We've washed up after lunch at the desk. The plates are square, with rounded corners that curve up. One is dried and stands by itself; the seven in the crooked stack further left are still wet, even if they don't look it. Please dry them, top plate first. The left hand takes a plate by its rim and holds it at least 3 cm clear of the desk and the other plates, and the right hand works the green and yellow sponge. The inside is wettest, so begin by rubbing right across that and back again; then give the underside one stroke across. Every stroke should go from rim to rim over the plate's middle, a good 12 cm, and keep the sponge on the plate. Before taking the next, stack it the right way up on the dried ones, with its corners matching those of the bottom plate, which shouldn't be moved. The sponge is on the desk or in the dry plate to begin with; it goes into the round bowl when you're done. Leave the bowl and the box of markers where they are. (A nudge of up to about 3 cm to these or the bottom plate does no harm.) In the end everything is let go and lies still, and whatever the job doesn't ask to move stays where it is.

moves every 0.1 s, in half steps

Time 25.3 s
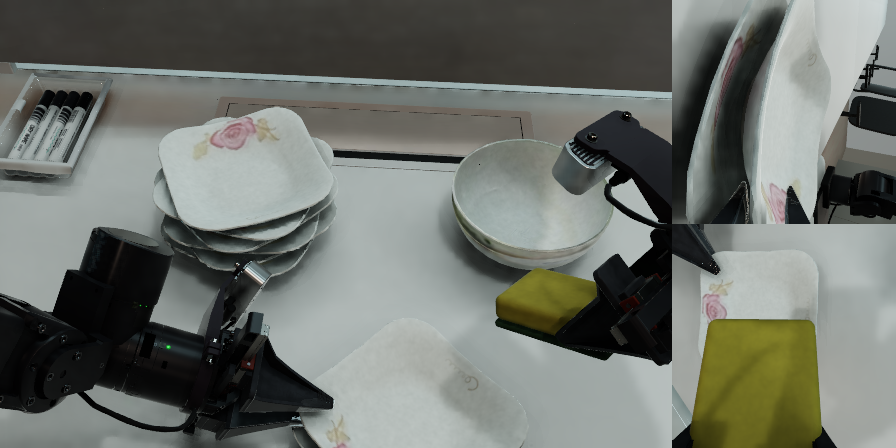C547 R543600321452586518568523569047 L501637325591541495541409494019

L496508504
L496508504
L496508504
L492516505501498512500
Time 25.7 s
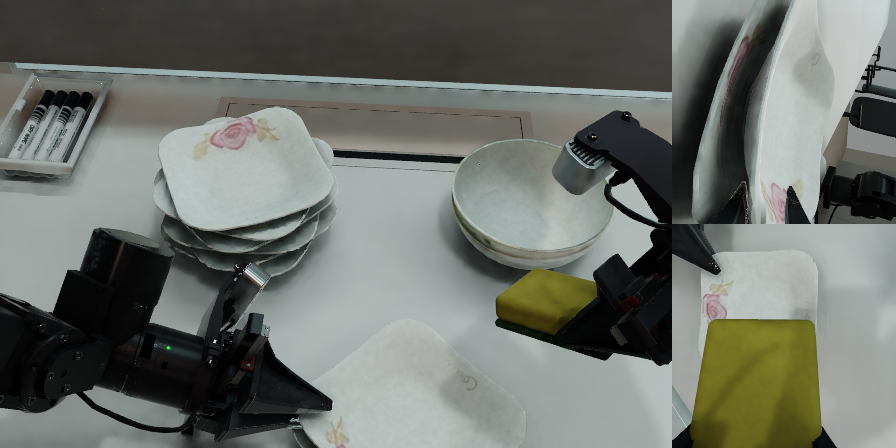C547 R543600321452586518568523569047 L500638325590543495543410495019

L488524503501498520500
L478520502501498516500
L472512500501500510500
L456502501
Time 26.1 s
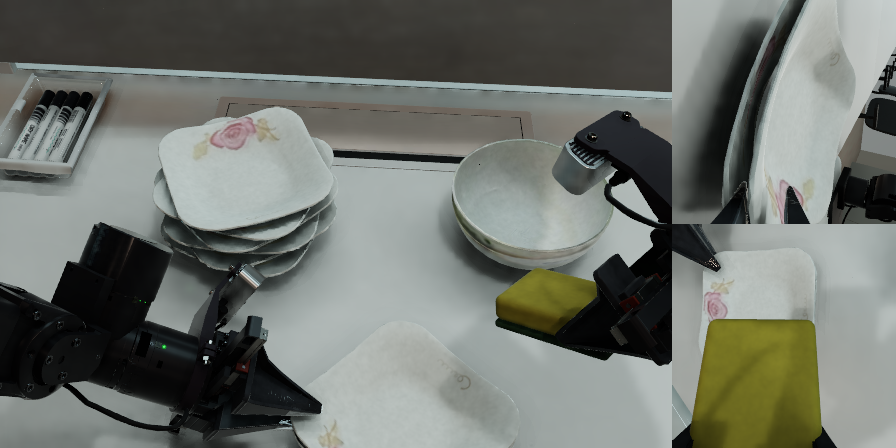C547 R543600321452586518568523569047 L497639326587549495548413495018

L442498500
L440492502495492510500
L446486502491486515500
L457480509489478513500
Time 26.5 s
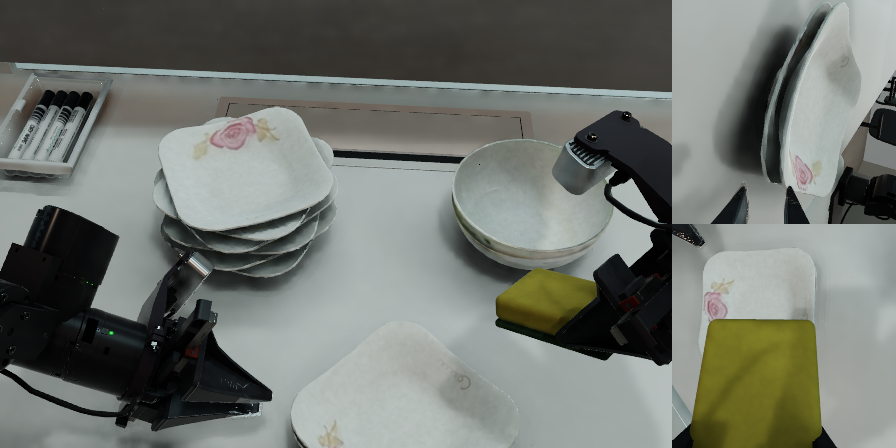C547 R543600321452586518568523569047 L487636327585553499553415500018

L461482519489472511500
L468482524490466505500
L470484526490462501500
L474480534492458497500
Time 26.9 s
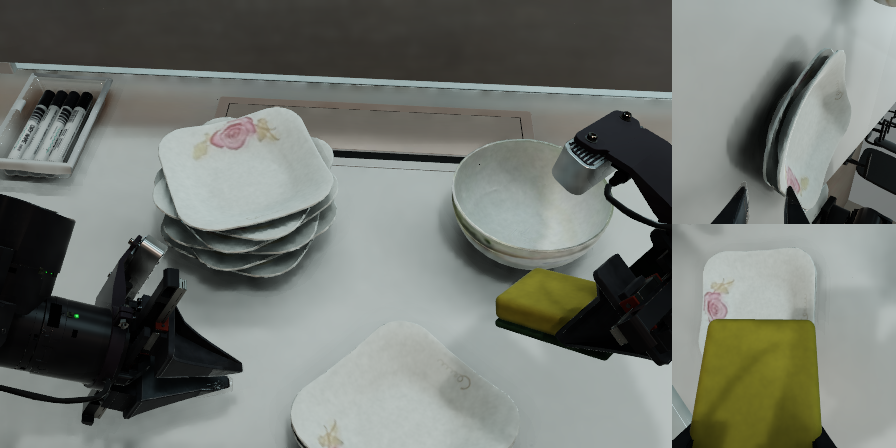C547 R543600321452586518568523569047 L482633331583555511553416514018

L477478542496456494500
L479478544497456492500
L479478546497454492500
L479478550499454492500
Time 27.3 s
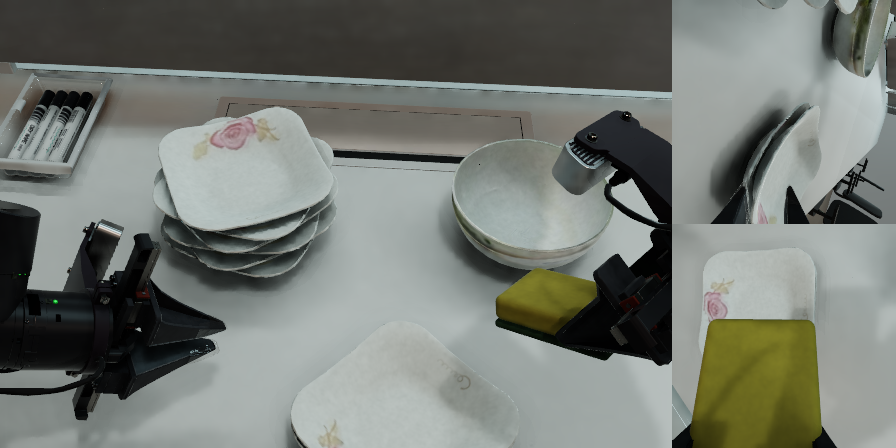C547 R543600321452586518568523569047 L478628339579551534542414530018

L480478552501454492500
L481480549501454492500
L479482550501454492500
L478484554504454496500
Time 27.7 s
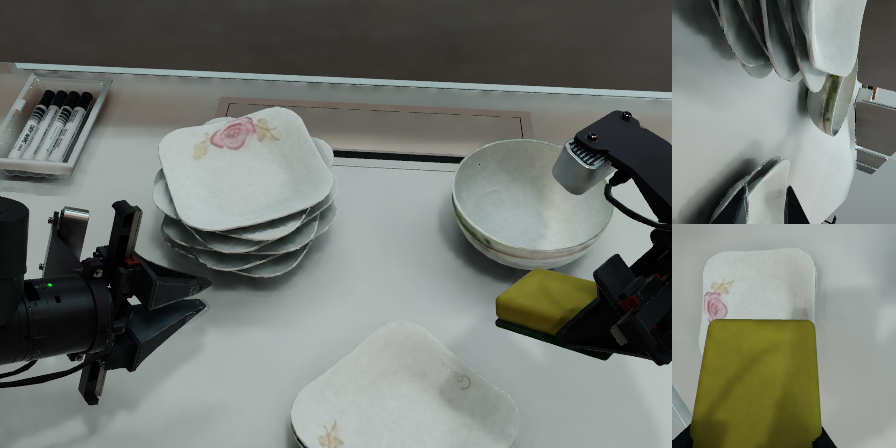C547 R543600321452586518568523569047 L475625348570547554529412538018

L478486556506454498500
L480492554506456500500
L479496550506460502500
L483496541506468504500
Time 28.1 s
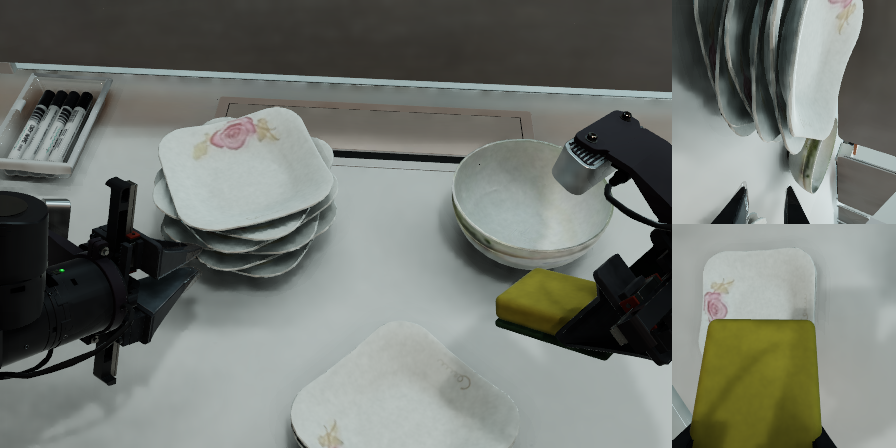C547 R543600321452586518568523569047 L472624355556546569521411542018

L484498535506474504500
L488500529504480504500
L490500525504482506500
L491500521504484506500
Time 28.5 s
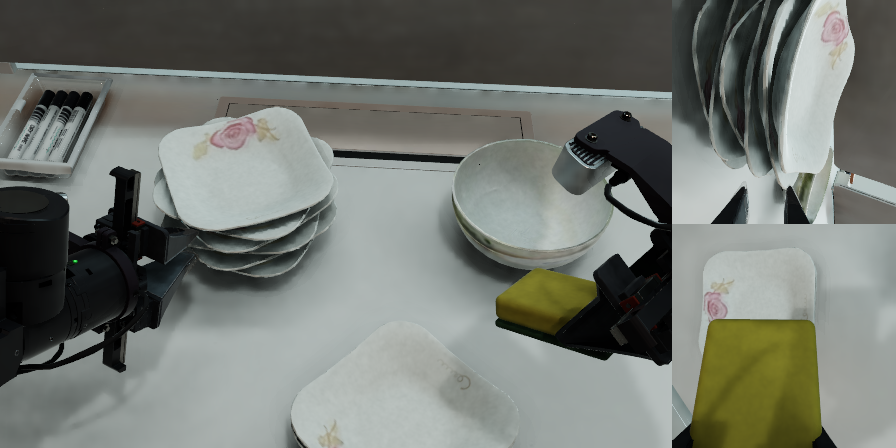C547 R543600321452586518568523569047 L471625360546545576518411542018

L489500521504484506500
L489502521504484504500
L489500519504486504500
L493498513504490502500
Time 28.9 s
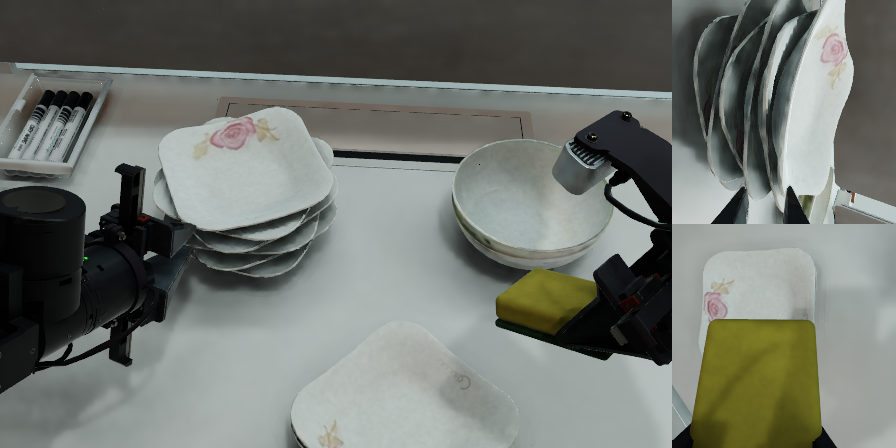C547 R543600321452586518568523569047 L470625363540545580518411542018

L495496508502492502500
L496496506
L494498504
L494502502
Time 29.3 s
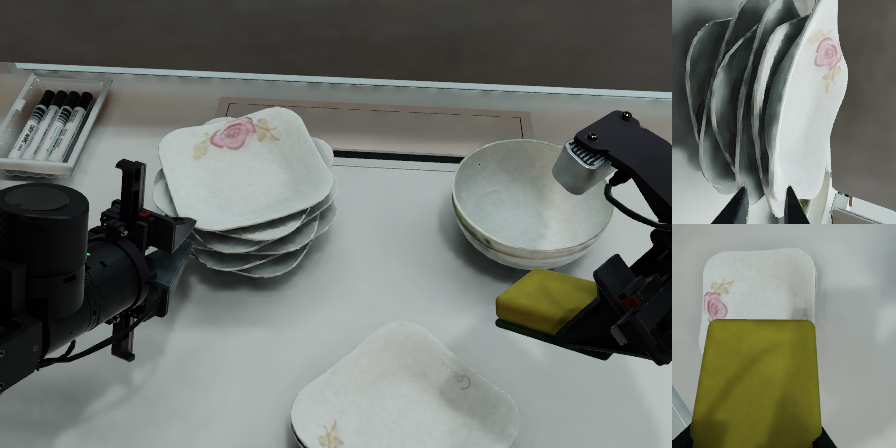C547 R543600321452586518568523569047 L470625364539545581517411541018

L494502502
L496502502
hold
hold
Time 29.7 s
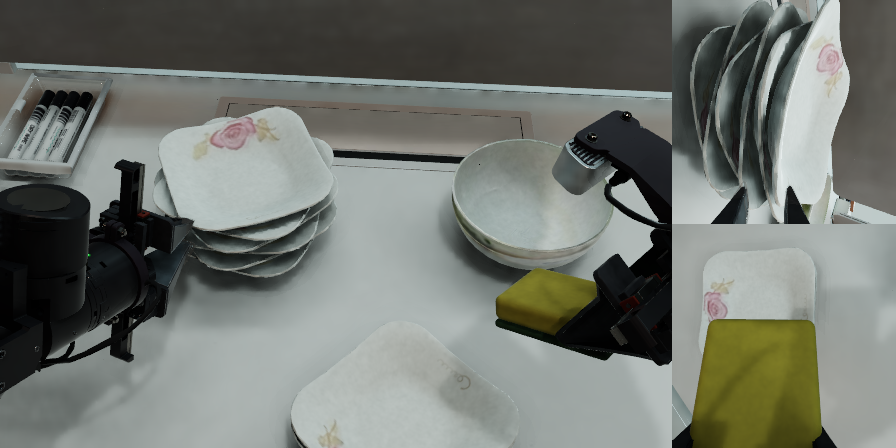C547 R543600321452586518568523569047 L469625364537545581517411542018

hold
hold
L502492504
L505486508
L507498514
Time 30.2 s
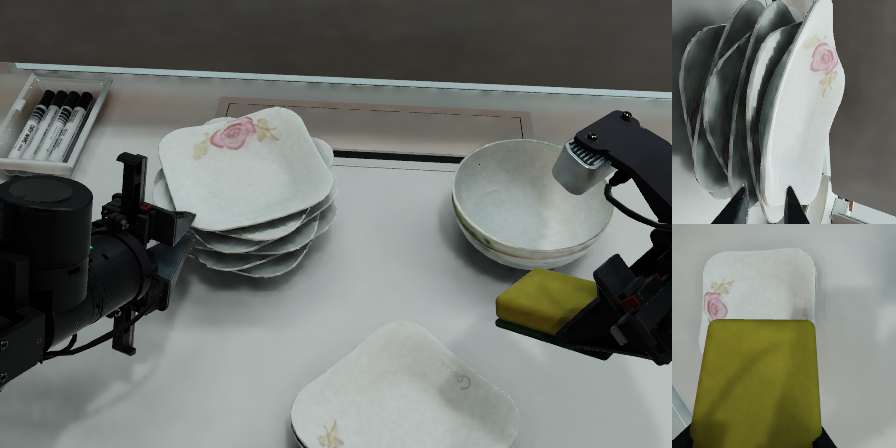C547 R543600321452586518568523569047 L470624365537545581517411542018

L507514516
L510520521
L512512527
L510498523
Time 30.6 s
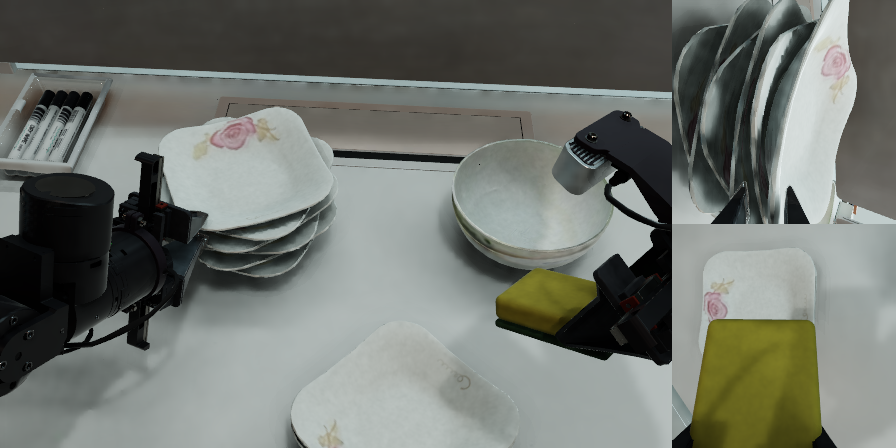C547 R543600321452586518568523569047 L472628369537546581518411543018

L505490518
L503488512512500497495
L501494508518500493495
L498496504514500495484
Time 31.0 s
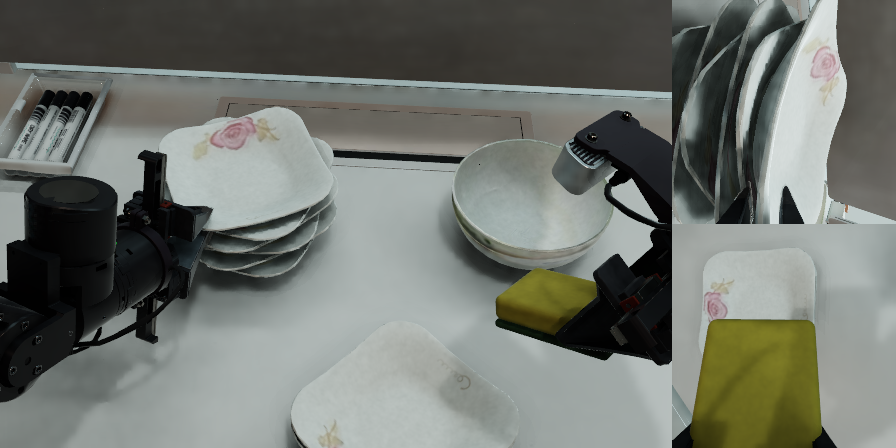C547 R543600321452586518568523569047 L473627370538542583516409539014

L498490504510500497486
L498490504506500500492
L498490504506500500492
L498490504506500500492
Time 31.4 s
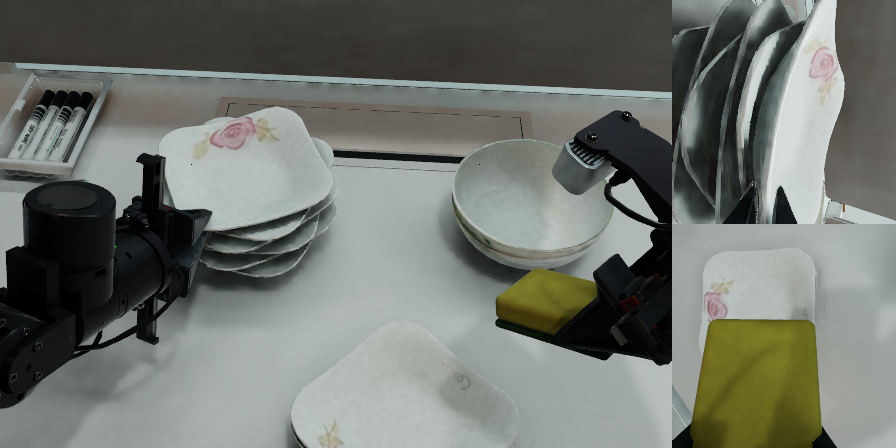C547 R543600321452586518568523569047 L473627370538540583515408537009

L498478504
L500468504
R498502500 L500452504
R496502500 L502436506506500498492
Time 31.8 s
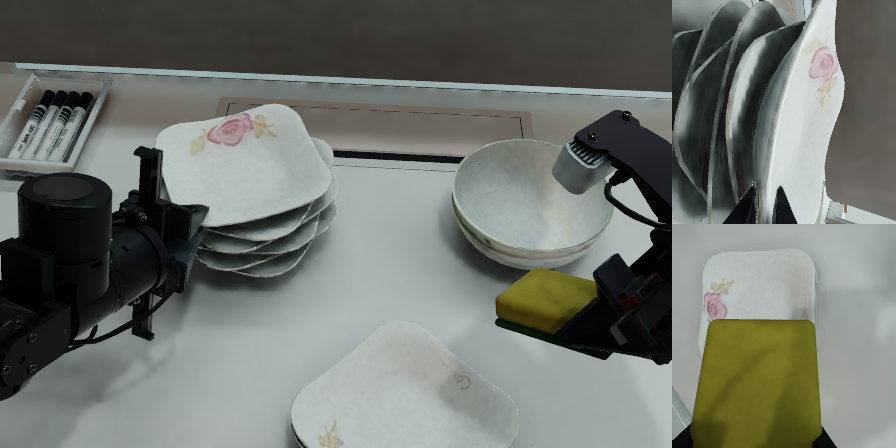C547 R543600322452586518568523569047 L472624370538541583516409538009

R496504502500498502490 L508434499504508502492
R494504502 L514442493502516506492
R490506503 L523454482499526510492
R490508503500498502490 L529460478497532514492
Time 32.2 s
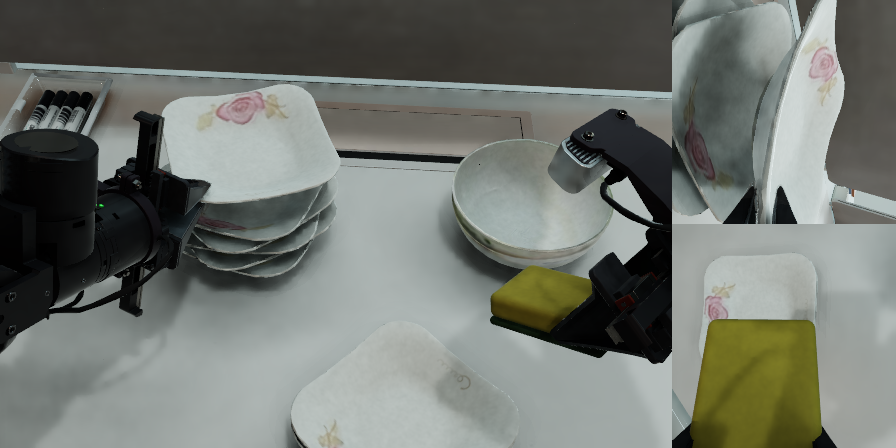C547 R542600322451585519567523570047 L474616369543544579524410537009

R488510505 L532462474497536516492
R488508505498498502490 L532464472497540516492
R486508505498498502490 L534466468495542516492
R488508505498498502490 L536466465495544516492
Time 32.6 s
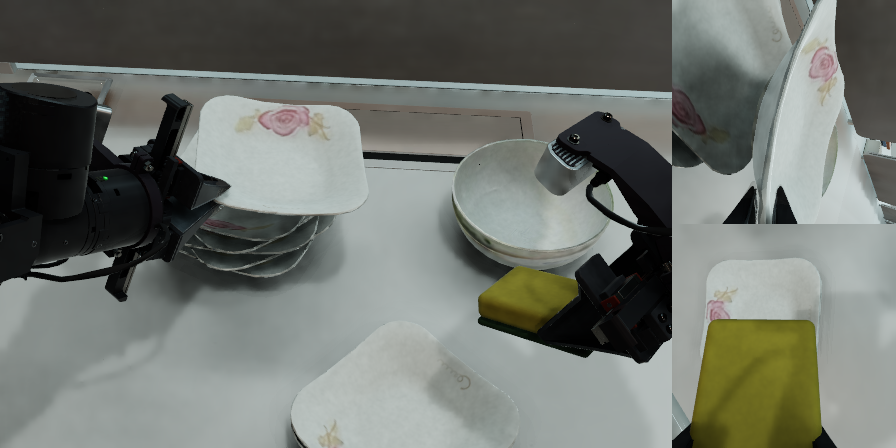C547 R540601323450585518566524571047 L479613364553552567540415535009

R488508505500498504490 L538468463495544516492
R488510505 L537468461497546514492
R486510505500496502490 L537472461495546514492
R486508505 L537476459495546514492
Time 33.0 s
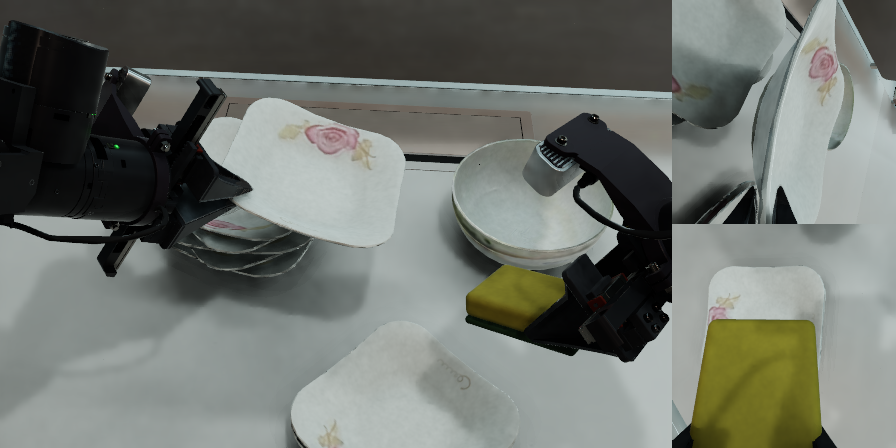C547 R538603324449584518565524572047 L485608358562562548558423524009

R486510503498496502490 L537476457495546512492
R486508503 L537476457493546511492
R488508505 L535476457493546511492
R488508505500498502490 L531476458493542509492
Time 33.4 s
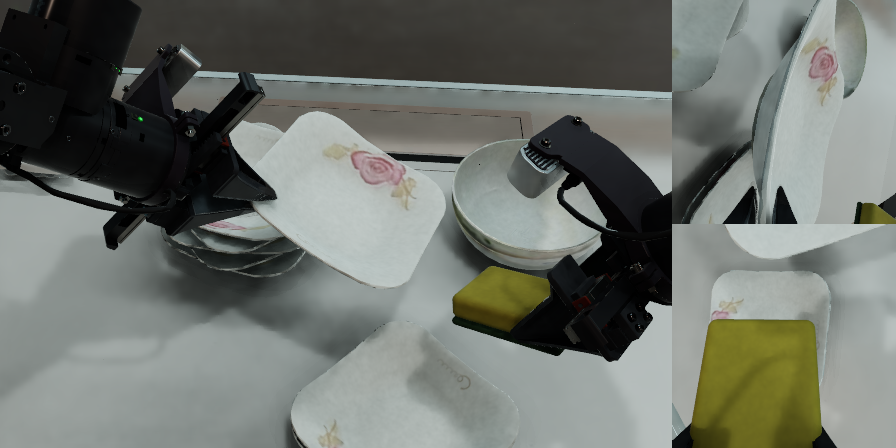C547 R536604325448583517563525573047 L490604353565570530570430511009

R492506503 L524482466494530504492
R492506503 L520484471494526502492
R492506503 L520482473496526500492
R492506503498498502490 L520480473496526500492
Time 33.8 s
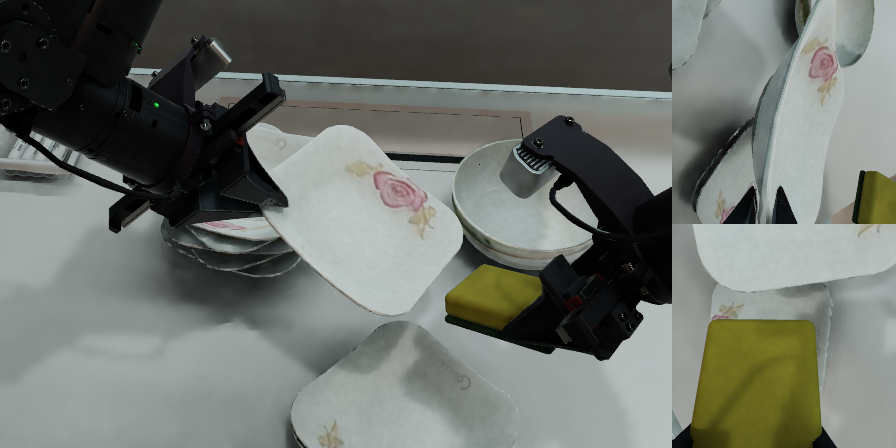C547 R535604325447583517563525574047 L493603350565574519575434503009

R494506500 L518482473496522498492
R494506500 L518484475494520498492
R496506500 L518484475494520498492
R494506500 L518482475494522496492
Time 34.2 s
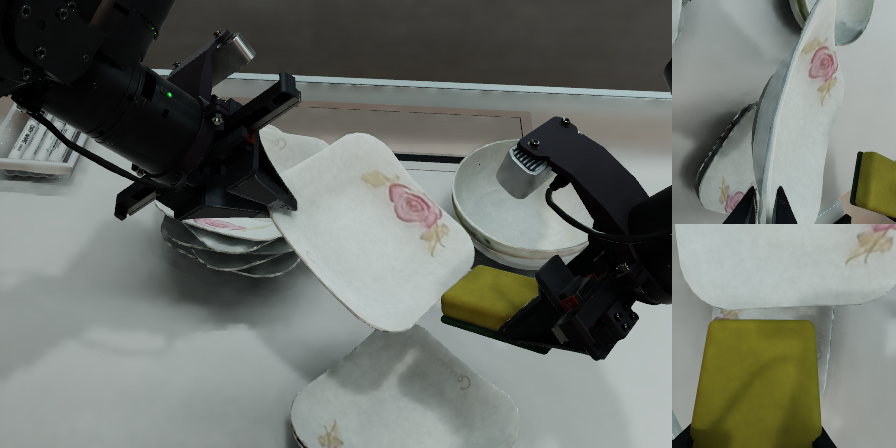C547 R534605325446583517562525574047 L494602348564576512577436496009

R494506500 L518482473494522496492
R496504500 L514484477494516494492
R498504500 L511486481494510494492
R498504500 L509488485495506492492
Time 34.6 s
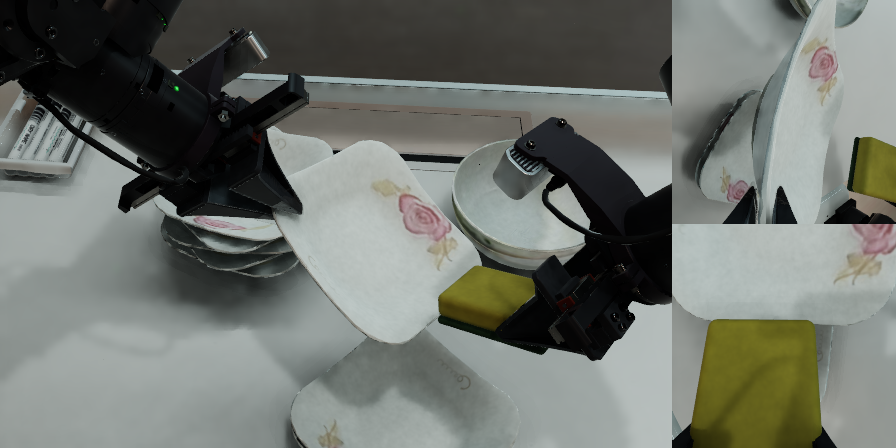C547 R534605326446583517562525574047 L495601346563577508578437492009

R498504500 L509488485495506492492
L509488487495504492492
L509486487495504492492
L507488489498504494492
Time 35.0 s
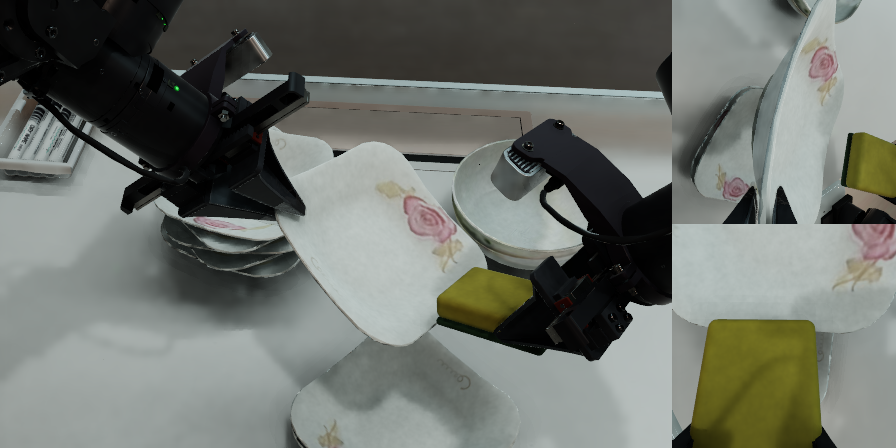C547 R534605326446583516562526574047 L496601346564576506577436492009

L505492492
L502494494
L502496498
L500498498
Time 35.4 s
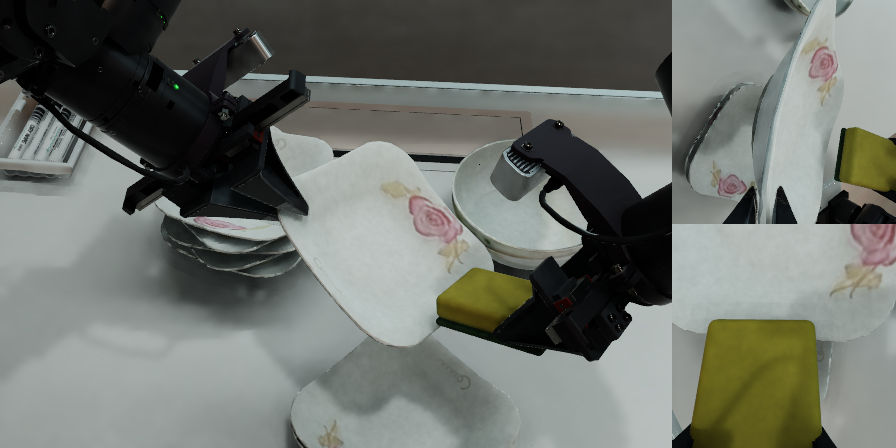C547 R534605326446583516562526574047 L496600345566575505575435492009

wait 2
R494506502499500492490
R486512507501500484490
R490512507501500486490
R498510506501502492490
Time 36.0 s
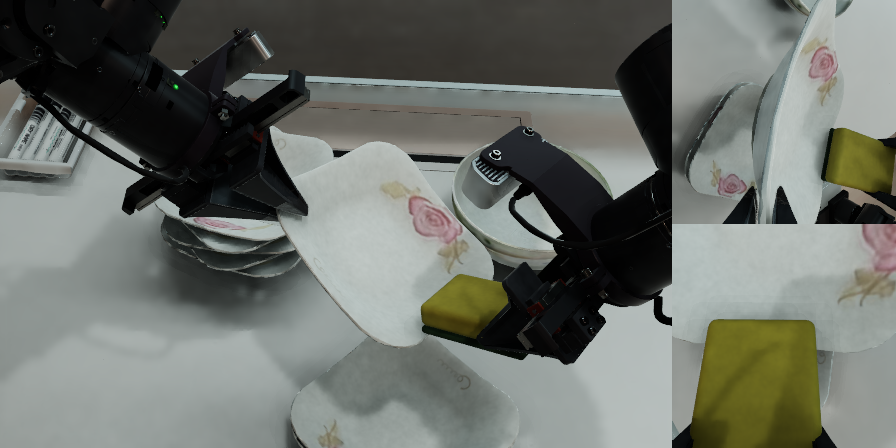C547 R531607326451586515563523575047 L496600345566575505575435492009

R491510517
R480512525
R463512539
R453510547 L504494500
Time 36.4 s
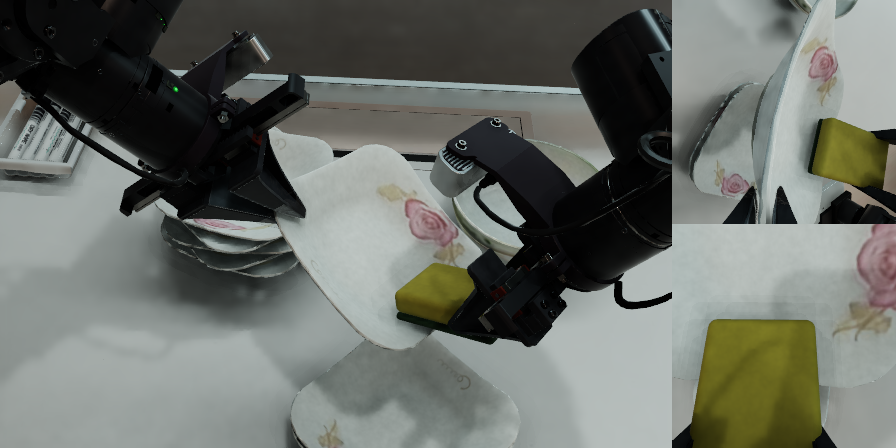C547 R526609331451586515563522575047 L496600345565576505576436492009

R450496554 L504494500
R452482554 L504496500
R470482536 L506494500
R472480534 L506494498
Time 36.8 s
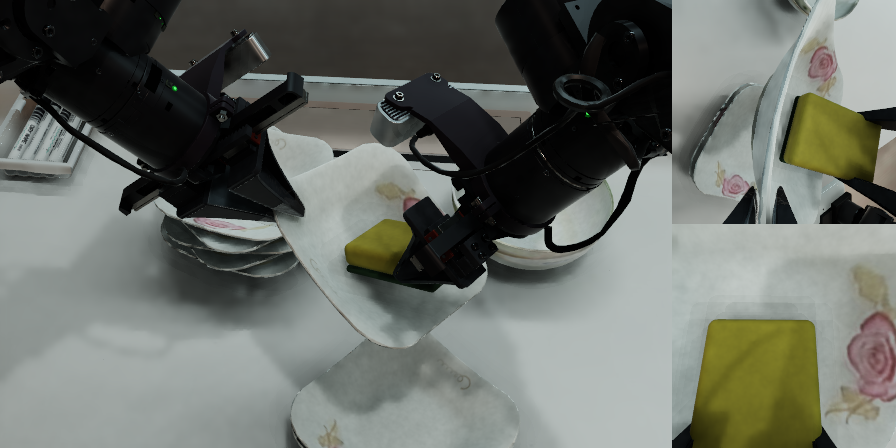C547 R517606340451586516563522574047 L496600345565576506576436492009

R467474542 L506496498
R470480536 L504498496
R476472530 L504498496
R480456535 L504498496
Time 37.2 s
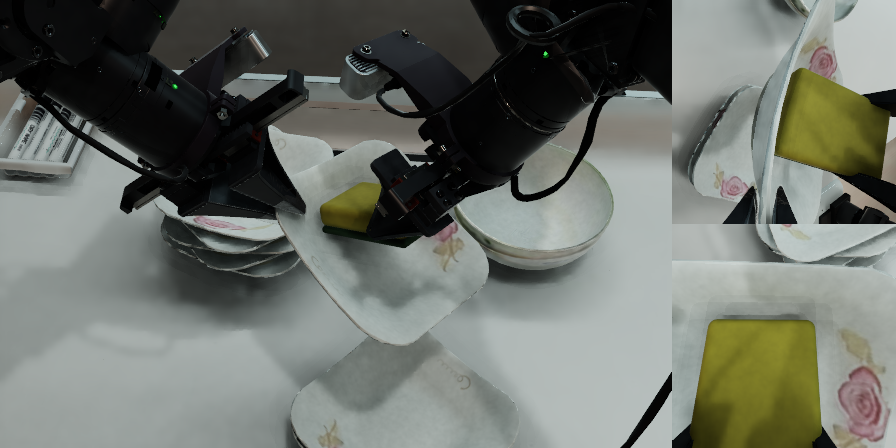C547 R512601347453587515564522574047 L496600345565576506576435492009

R480450535 L504498496
R484460525 L502500494
R492492507504500504490 L502502494
R499520492506500506490 L500502494
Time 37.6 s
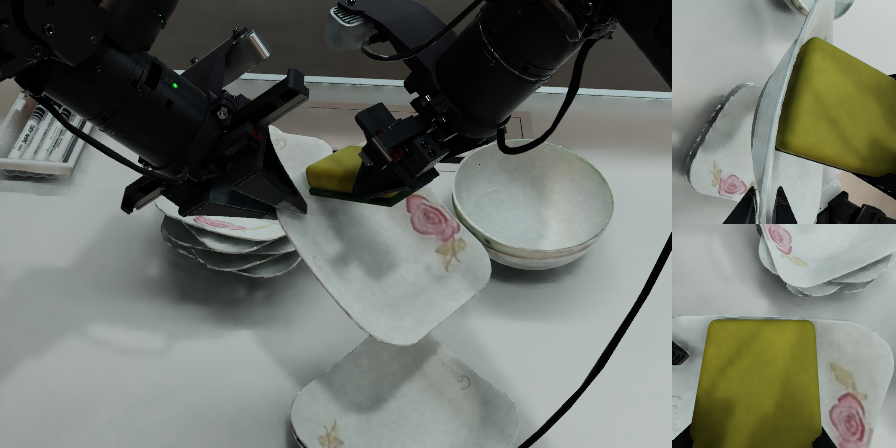C547 R510597349452586515563523574047 L496600344565576505576435493009

R511540479509502507490
R520552473511504507490 L502496506
R515536481508502505490 L503494508
R526528476 L503494510
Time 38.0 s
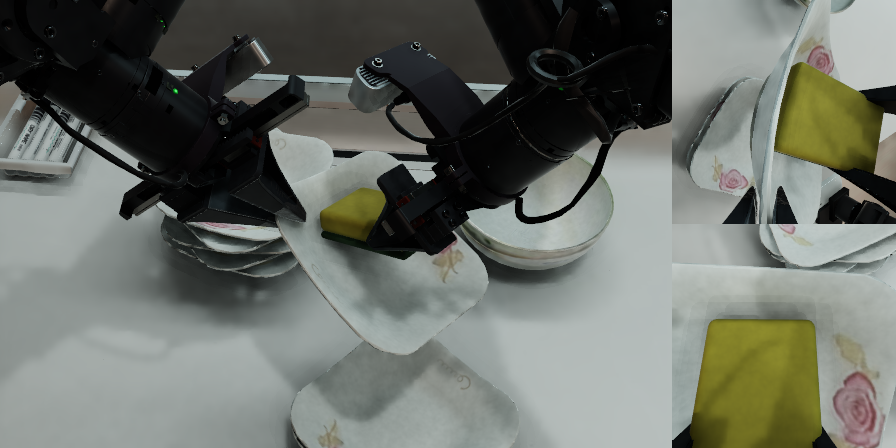C547 R513604344448583520563522574047 L496600344565576503576435493009

R539526461 L503496508
R537524461 L501496508
R539528457495500492490 L495500512
R546534449496500494490 L493502511
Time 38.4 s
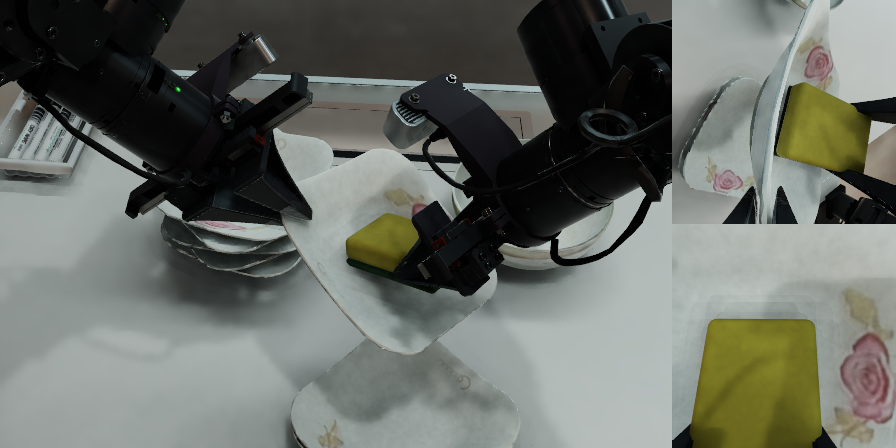C547 R519607338446581522563522574047 L497599343567574503574434491009

R541528455496500494490 L495502508
R547518455495500492490 L493504509
R558512446493500490490 L489506511502494504492
R560506444493500492490 L491506511502494504492
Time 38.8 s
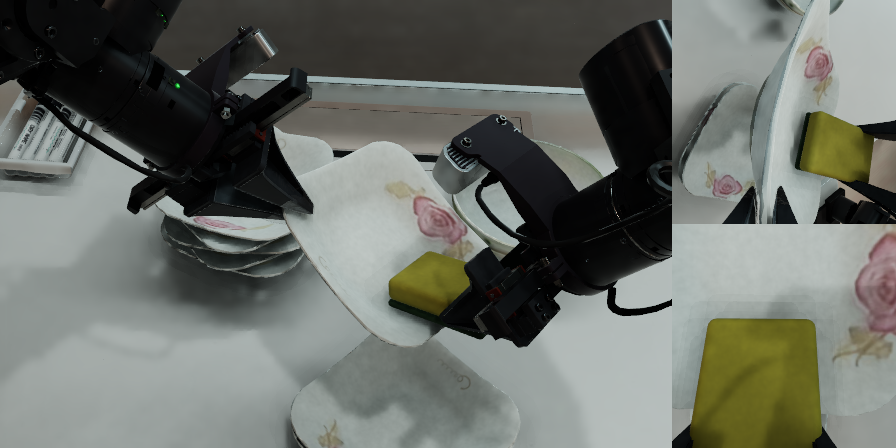C547 R527608330447582522564522574047 L497599345567574505574433490009

R547498459496498494490 L494506500
R538486467496496496490 L496506494
R536474471496498496490 L496506494
R531470484506498500490 L494500496494496502492
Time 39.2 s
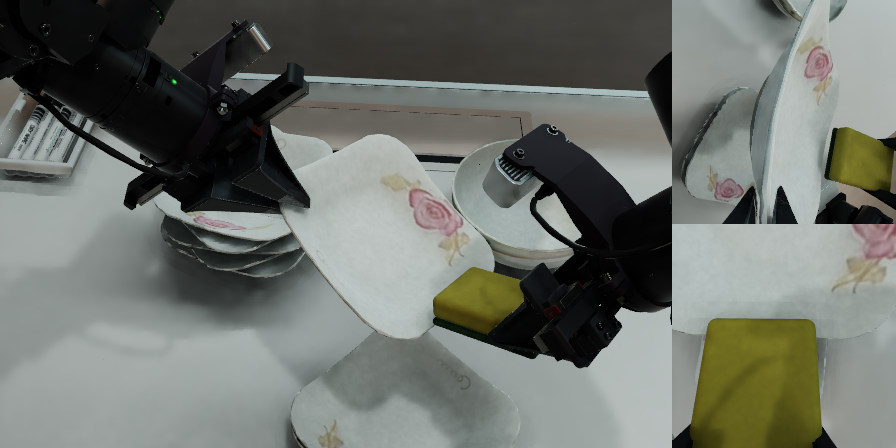C547 R534605325449583520564522574047 L497598345567574506574434491009

R524470496518498503490 L492496497494494498492
R519476507528496504490 L488488497494490494492
R515480515536496505490 L488480497493488490492
R512482523540494505490 L490474499495488486492
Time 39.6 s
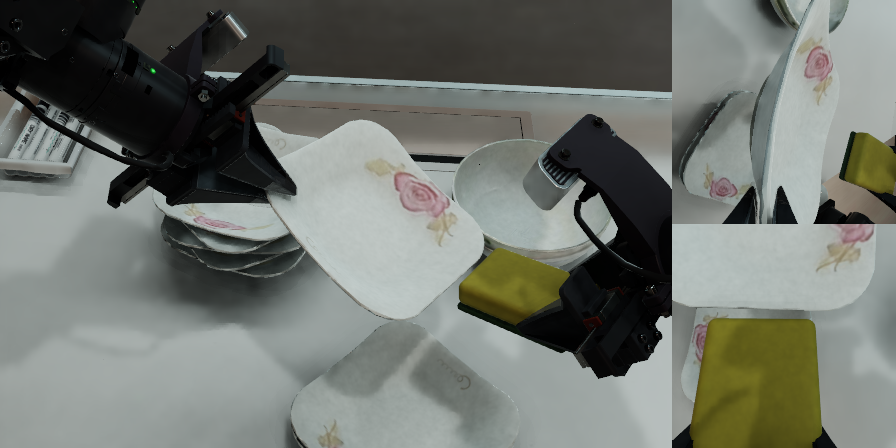C547 R537602326446578533563511577047 L494595346569572511573431498009

R508482528542494505490 L490472501495488484492
R504482532543494507490 L490468501495486482492
R500482534545494507490 L490466501495486480492
R495482536545494509490 L492464501494486478492
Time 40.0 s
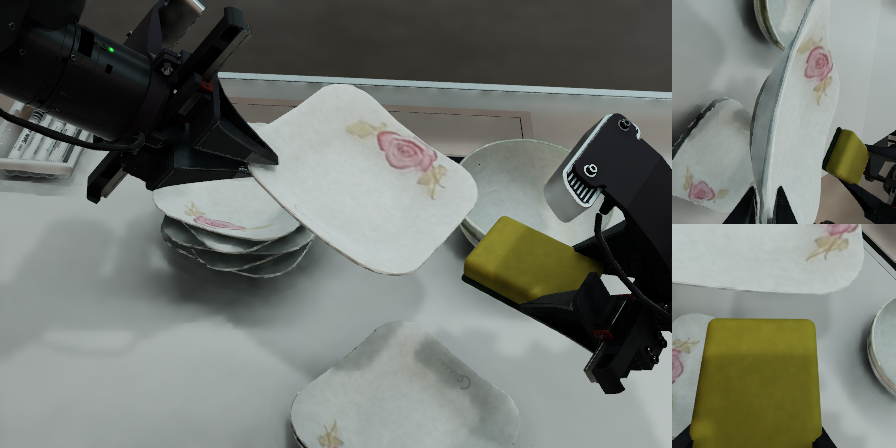C547 R538601330442565548560495580047 L491589348574565518565424505009

R493480539545494509490 L492464501496488476492
R487476543545494511490 L494466500494490476492
R483474543545494513490 L494464500494490476492
R479470544545494515490 L494466500494492478492
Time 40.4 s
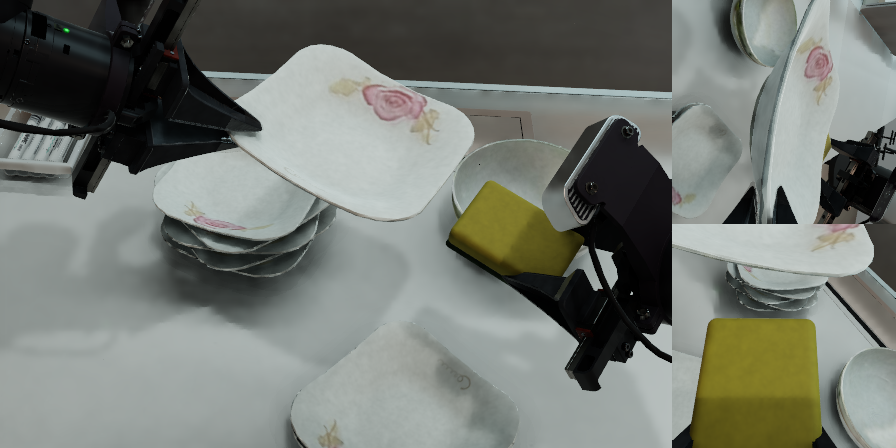C547 R535600337436548560558479579047 L489582349580555524554416512009

R475466544545494519490 L492466499494492478492
R469464544544492521490 L494466498495492480492
R465462543544492523490 L494466498493492480492
R478468528531496516490 L498480500495496486492
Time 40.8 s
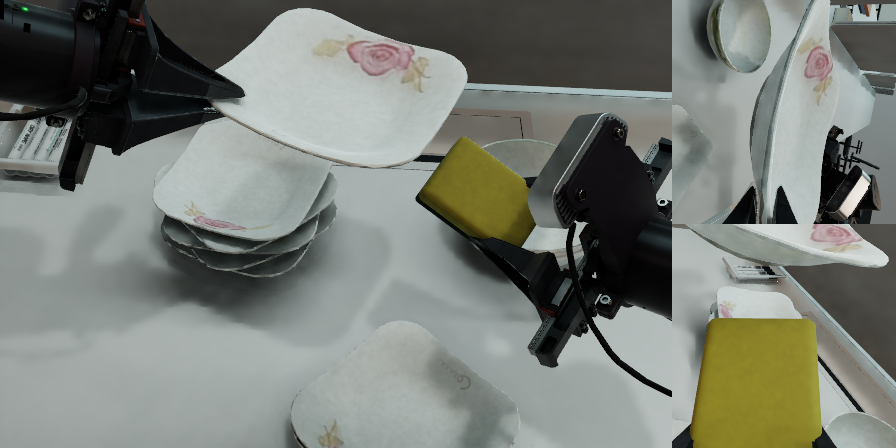C547 R530597343429527565557469576047 L487577349584547528544412517009

R482466523527496516490 L500484498495498488492
R482468523525496516490 L500488498495498490492
R480474523525496516490 L498484498495498490492
R487476515519498511490 L500488498497500492492
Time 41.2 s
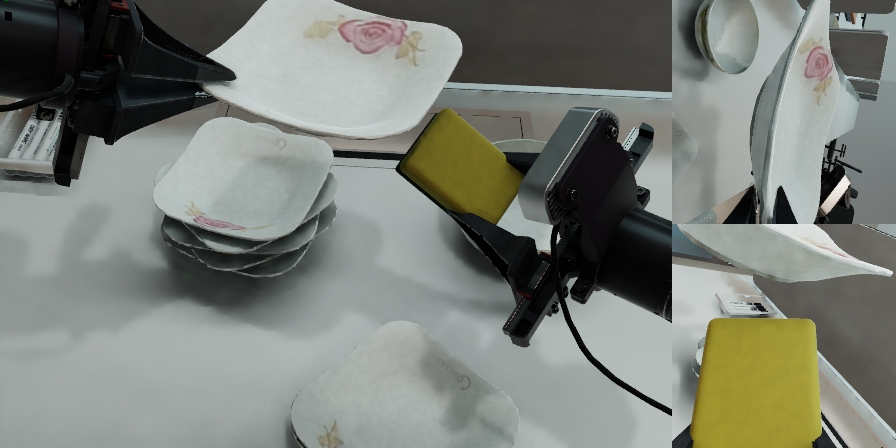C547 R526594347425510565558464573047 L486573349585543530538410520009

R491476513517498511490 L502494498
R491478511515498509490 L502496498
R491480511515498511490 L500496498498502498492
R491478511515498511490 L500494498
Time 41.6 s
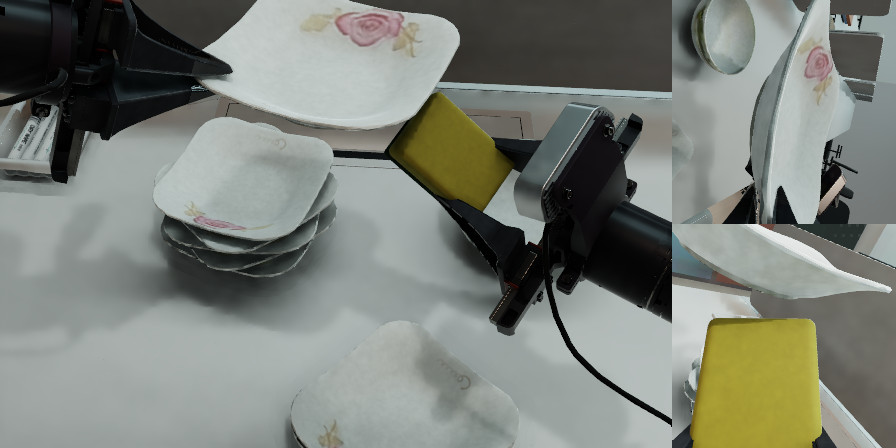C547 R524592349423502564558462572047 L485572350586542531537409520009

R491480511515500511490 L500494496496500498492
R491480511515500509490 L500496496
R497482508511500507490 L502498496
R502486506506502504490
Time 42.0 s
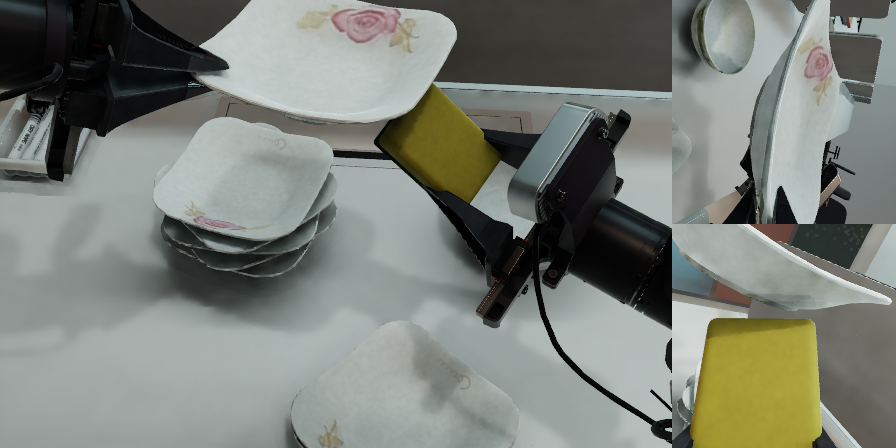C547 R522591350421495562558461571047 L485572350585542531536409522009

R504486504504504502490
R504488506
R504490506
R504490506
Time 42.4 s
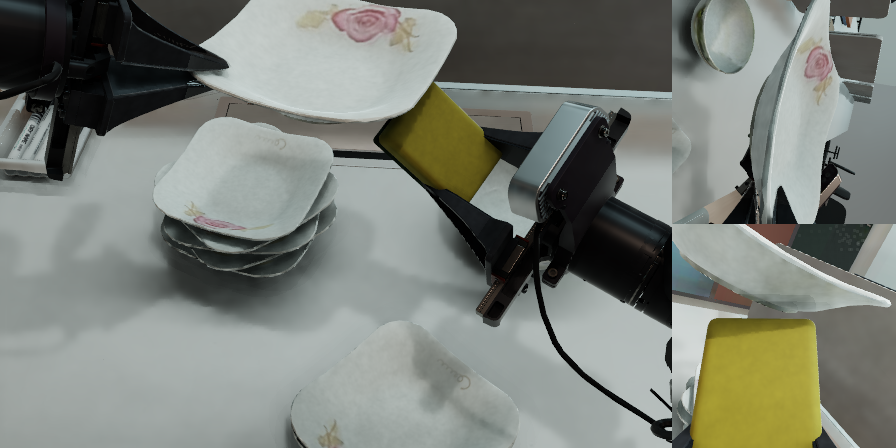C547 R522590350421494562559461571047 L485571349586542531536409522009

R504490504
R504492504
R502494502
hold
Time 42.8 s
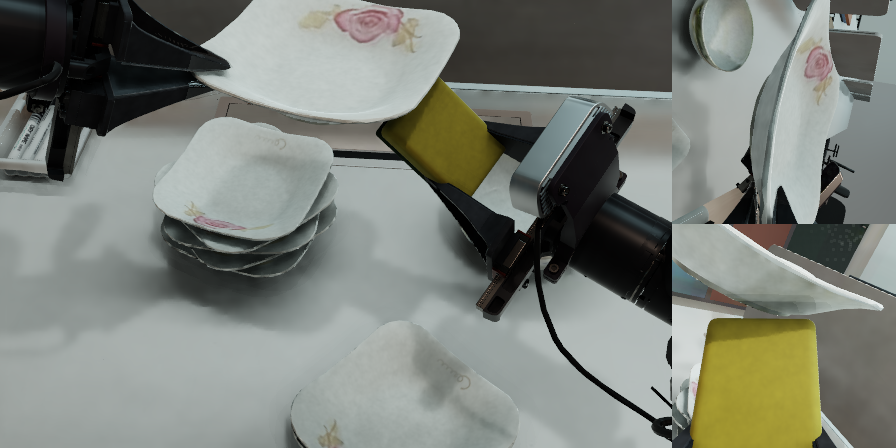C547 R523589351422493563560460570047 L485571349586541530536409522009

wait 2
R500490500
R500480502498502502490
R500476502
R500478502
